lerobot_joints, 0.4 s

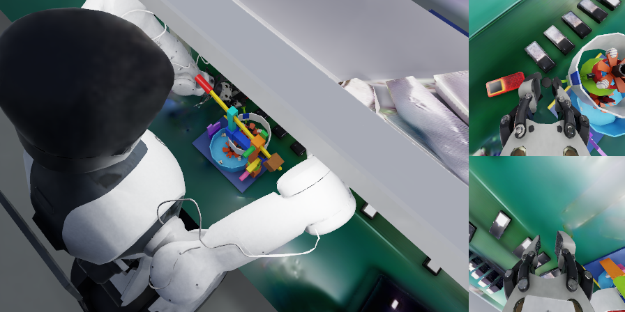R joints 41 -74 -80 -88 -151 10 -53, 413 -358 127, -14 -36 -92, -73 67 -15, 30. L joints -26 -76 73 -98 -34 2 32, 492 85 109, 56 -56 -61, -70 -71 1, 20. Camera 54 -318 1131, 24 25 -94, 71 -70 0
{"right_j1.pos": 40.7, "right_j2.pos": -74.0, "right_j3.pos": -80.1, "right_j4.pos": -88.1, "right_j5.pos": -150.9, "right_j6.pos": 9.7, "right_j7.pos": -52.9, "right_grip.pos": 25, "left_j1.pos": -25.5, "left_j2.pos": -75.8, "left_j3.pos": 73.1, "left_j4.pos": -97.8, "left_j5.pos": -34.1, "left_j6.pos": 2.4, "left_j7.pos": 31.6, "left_grip.pos": 16}

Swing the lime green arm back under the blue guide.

{"right_j1.pos": 40.7, "right_j2.pos": -74.0, "right_j3.pos": -80.1, "right_j4.pos": -88.1, "right_j5.pos": -150.9, "right_j6.pos": 9.7, "right_j7.pos": -52.9, "right_grip.pos": 25, "left_j1.pos": -27.2, "left_j2.pos": -72.1, "left_j3.pos": 72.0, "left_j4.pos": -110.5, "left_j5.pos": -41.0, "left_j6.pos": 15.1, "left_j7.pos": 37.2, "left_grip.pos": 0}
